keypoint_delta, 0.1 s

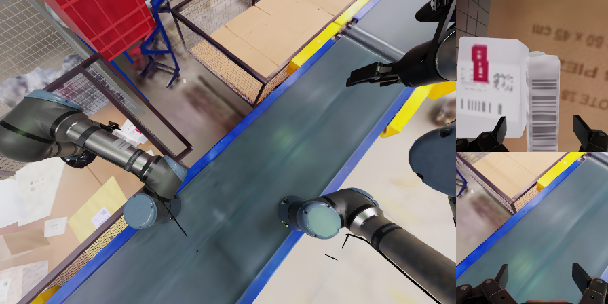R 360 336 287, 0 89 46, 100 1 -2, 87. L -849 1008 425, 8 99 12, -53 14 -84, 88. Camera 1154, -2 96 27, 100 2 0

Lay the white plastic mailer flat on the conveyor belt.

L500518499503500504498501496
